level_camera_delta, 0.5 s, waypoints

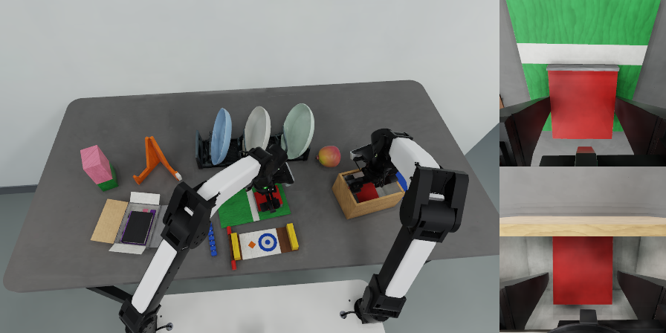R 374 835 462, 0 100 -1, -96 0 -27, 85. L 52 856 440, 13 99 4, -24 -1 97, 70. Camera 878, 0 83 55, 100 1 0

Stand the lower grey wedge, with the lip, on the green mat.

R500501500500500500470 L500500500500500500514
